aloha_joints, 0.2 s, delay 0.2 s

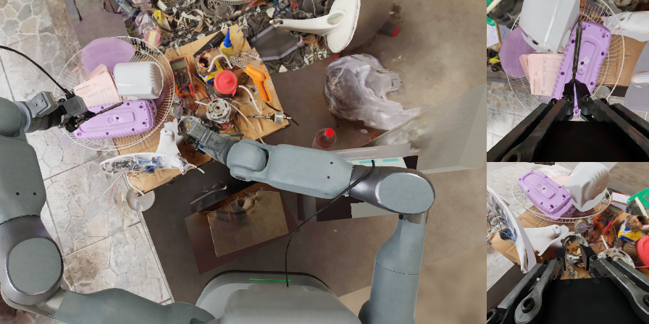R joints -137 -86 100 86 114 -26 20, 540 277 97, 43 59 -69, 86 -49 12, 27. L joints 108 37 -45 -46 -65 -4 72, 572 573 140, 34 -25 -91, -86 -48 -18, 5. Camera 278 107 1055, 17 0 -99, 2 -100 0
[1.893, 0.637, -0.780, -0.811, -1.131, -0.066, 1.260, 0.05, -2.396, -1.501, 1.750, 1.504, 1.989, -0.448, 0.345, 0.26]

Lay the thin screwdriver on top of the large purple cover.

[1.934, 0.641, -0.794, -0.756, -1.145, -0.093, 1.278, 0.00, -2.396, -1.501, 1.750, 1.504, 1.989, -0.448, 0.345, 0.00]
